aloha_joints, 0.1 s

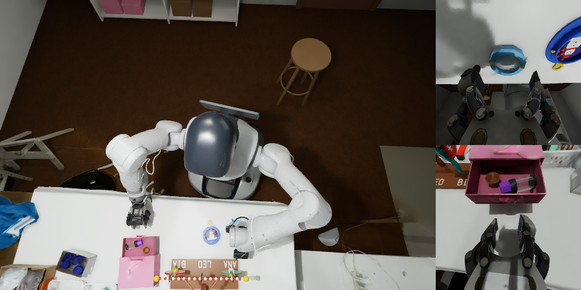R joints -114 83 67 -135 52 -12 -53, 424 -288 89, 81 25 -53, 29 -96 -1, 45. L joints -54 -60 57 -115 -86 43 -32, 313 172 46, -13 -3 -99, 21 -98 0, 95. Camera 328 77 1340, -31 -8 -95, -25 97 0
[-0.935, -1.049, 0.999, -2.015, -1.504, 0.748, -0.567, 0.79, -1.992, 1.440, 1.167, -2.364, 0.899, -0.205, -0.930, 0.37]

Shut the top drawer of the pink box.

[-0.936, -1.049, 0.999, -2.015, -1.505, 0.748, -0.567, 0.80, -1.996, 1.441, 1.185, -2.350, 0.916, -0.207, -0.913, 0.38]
